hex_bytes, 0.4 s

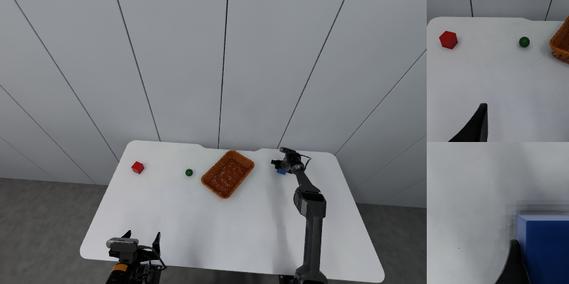R 432 975 609, 14 94 33, 93 0 -38, 48. L -233 737 178, 6 51 86, 100 -1 -6, 100. Camera 1004, 1 77 64, 100 -2 0

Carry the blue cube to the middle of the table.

7F47EC7478097FF7E9F09800800800800800800000
